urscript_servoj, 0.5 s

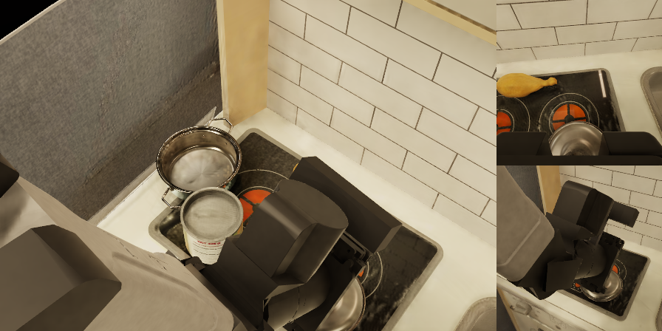R joints -7 98 29 27 0 0, 351 -40 39, 74 -8 -66, -11 -99 -1, 12. Camera 105 -148 636, 44 36 -82, 63 -78 0
servoj([-0.1151, 1.7069, 0.5070, 0.4744, -0.0040, 0.0020])
rq_move(214)

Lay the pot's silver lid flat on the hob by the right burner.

servoj([-0.1271, 1.7426, 0.5081, 0.4770, -0.0028, 0.0011])
rq_move(255)
